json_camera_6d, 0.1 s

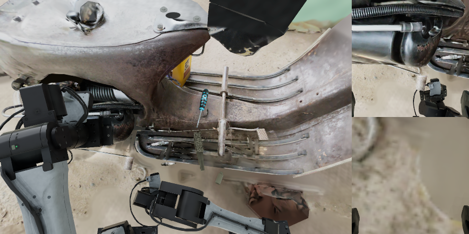R -97 354 992, -14 -4 99, 97 -22 13, 97. L -229 36 549, -3 -3 100, 100 -6 2, 98. Camera 1068, -1 -48 -88
{"right": {"position": [-0.097, 0.354, 0.992], "rotation": [-0.214, -0.974, -0.070, 0.967, -0.222, 0.127], "gripper": 0.097}, "left": {"position": [-0.229, 0.036, 0.549], "rotation": [-0.063, -0.998, -0.032, 0.998, -0.063, 0.024], "gripper": 0.098}}

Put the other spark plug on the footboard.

{"right": {"position": [-0.077, 0.315, 1.018], "rotation": [-0.105, -0.974, -0.200, 0.991, -0.120, 0.066], "gripper": 0.098}, "left": {"position": [-0.229, 0.036, 0.548], "rotation": [-0.062, -0.997, -0.034, 0.998, -0.063, 0.024], "gripper": 0.098}}
